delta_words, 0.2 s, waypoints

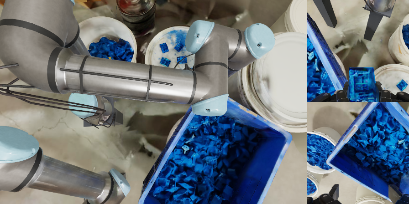R 120 504 -340, 49 87 5, -11 0 99, 87. L 169 663 195, -25 96 -8, -43 -4 90, 48. Camera 1434, 0 98 19, 100 0 0

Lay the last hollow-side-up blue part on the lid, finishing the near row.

R open 1 L left 27 up 35 away 46 tipaway 3 ccw 9 tipright 1 close 40
